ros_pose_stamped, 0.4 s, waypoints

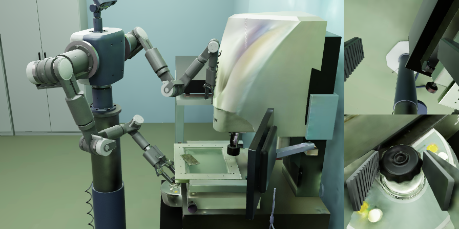R 403 -41 179, 78 -21 -59, -35 -92 -14, 46. L 452 425 444, -5 1 -100, 67 -74 -4, 75. Camera 991 -1675 1152, -32 88 -34, 94 34 0
right_pose: {position: {x: 0.4029, y: -0.0407, z: 0.1794}, orientation: {x: 0.871, y: -0.193, z: 0.451, w: 0.018}}
right_gripper: {position: 0.0464}
left_pose: {position: {x: 0.4516, y: 0.4253, z: 0.4440}, orientation: {x: -0.933, y: -0.359, z: 0.021, w: 0.015}}
left_gripper: {position: 0.0748}

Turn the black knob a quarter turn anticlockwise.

right_pose: {position: {x: 0.4032, y: -0.0405, z: 0.1791}, orientation: {x: 0.881, y: -0.124, z: 0.457, w: 0.001}}
right_gripper: {position: 0.0452}
